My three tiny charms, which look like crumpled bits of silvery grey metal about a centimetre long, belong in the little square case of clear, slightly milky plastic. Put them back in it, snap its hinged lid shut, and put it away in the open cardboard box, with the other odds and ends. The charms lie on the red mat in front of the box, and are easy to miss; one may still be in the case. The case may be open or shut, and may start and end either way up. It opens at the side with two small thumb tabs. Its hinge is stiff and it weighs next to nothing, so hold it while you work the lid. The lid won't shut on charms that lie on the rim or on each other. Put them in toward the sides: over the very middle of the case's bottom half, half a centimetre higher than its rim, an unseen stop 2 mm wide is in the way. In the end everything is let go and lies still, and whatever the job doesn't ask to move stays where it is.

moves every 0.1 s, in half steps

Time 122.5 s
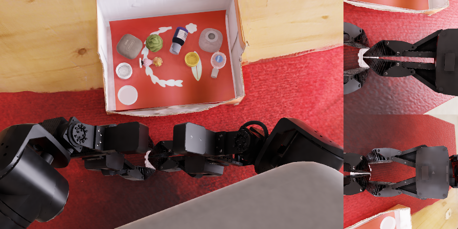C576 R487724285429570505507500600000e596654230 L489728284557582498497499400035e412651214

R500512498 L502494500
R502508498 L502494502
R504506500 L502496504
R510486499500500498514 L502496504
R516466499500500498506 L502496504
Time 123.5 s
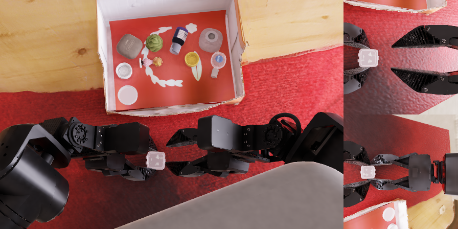C576 R496709284429571505506499600029e605649228 L489728284558581497496499400035e412651214

R506492497
R502500496
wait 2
L499476506
L503450512
L506424525
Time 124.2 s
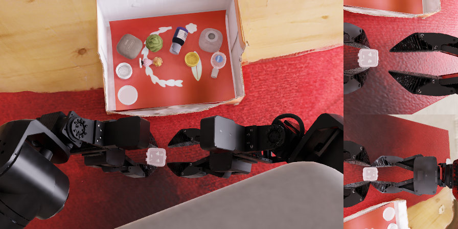C576 R497709284429571505506499600029e606649227 L490722285558582497497499400035e411651215

L507414531
L510416541502502500500
L514424547
L518440552502504500500
L521454554
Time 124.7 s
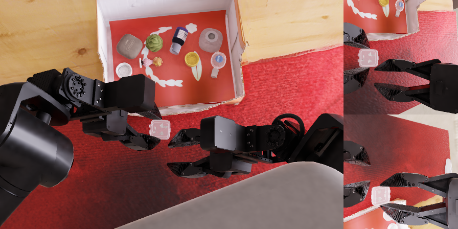C576 R497709284429571505506499600029e606649227 L493703296557582497495499400035e413650226

L521472558
L521482562500504500500
L521498564
L521508564
L521524556500504500500
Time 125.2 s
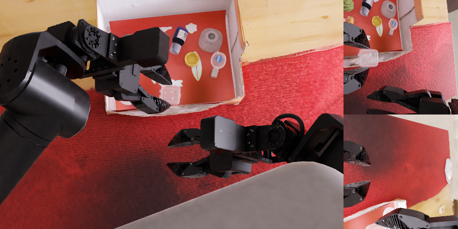C576 R497709284429571505506499600029e606649227 L498702313557582496493500400035e421648240

L519534554
L516546546
L515552539
L512554527
L508552519
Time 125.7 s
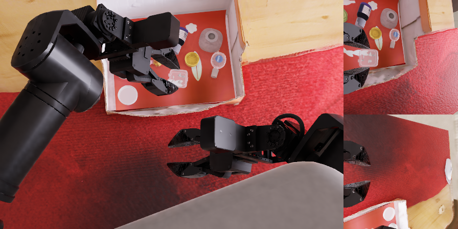C576 R497709284429571505506499600029e606649227 L501714324557582496492500400035e430647249

L505532508
L504528504
L505530506
L504532504
L504524502
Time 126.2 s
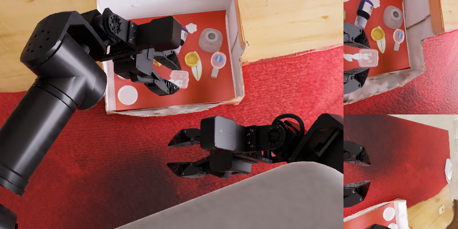C576 R497709284429571505506499600030e606649227 L502721326557582496492500400035e434646251

L504520502
L502518502e501490514
L502514500e499488514
L496516502
L498518500
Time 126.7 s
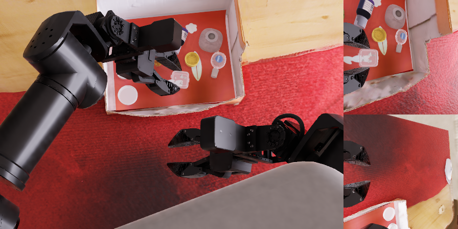C576 R497709284429571505506499600030e606649227 L502725327557582495492500400035e435644254

L502514500
L504506498
hold
hold
hold
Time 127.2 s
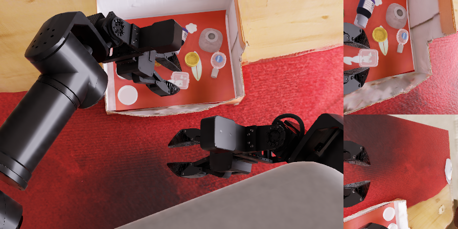C576 R497709284429571505506499600030e606649227 L502727327557582495492500400035e436644254

L502500498500500498514
L500500500500500498511
L496482500498500500508
L494462499
L488436505
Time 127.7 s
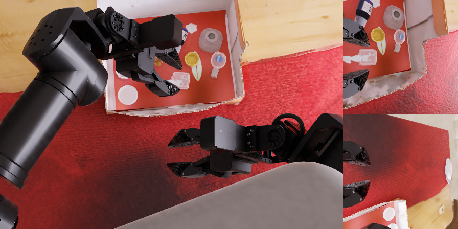C576 R497709284429571505506499600030e606649227 L502721327557582494492498400045e434644254

L478422504
L467418505
L465418507e452480500
L469432507e460480503
L471446508
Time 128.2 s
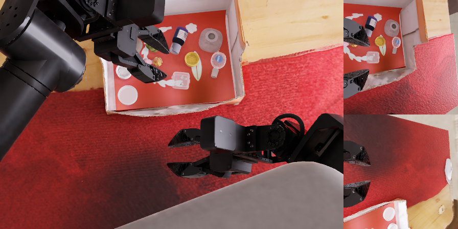C576 R497709284429571505506499600030e606649227 L495703328557582494492499400045e424641253

L486472503
L494490505
hold
hold
hold
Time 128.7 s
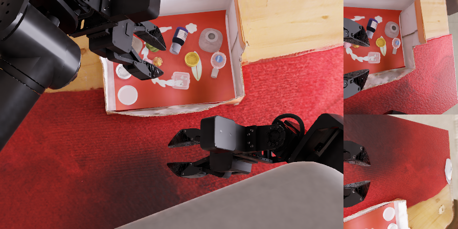C576 R497709284429571505506499600030e606649227 L494700328557582495492499400045e423640253

hold
hold
hold
hold
hold
